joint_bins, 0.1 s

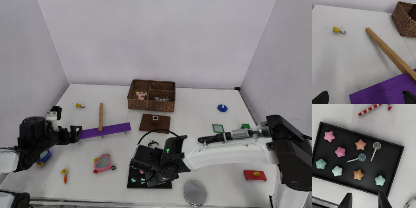R joints 77 110 78 -46 18 58, 144 -25 75, 35 12 -93, 29 -96 -1, 31. L joints -6 66 14 24 3 -8, 322 355 105, 87 -16 -47, -10 -98 15, 93. Camera -163 -11 691, 75 0 -67, 2 -100 2

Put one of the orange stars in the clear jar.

128 130 130 128 127 128 83 128 128 128 128 128 128 255
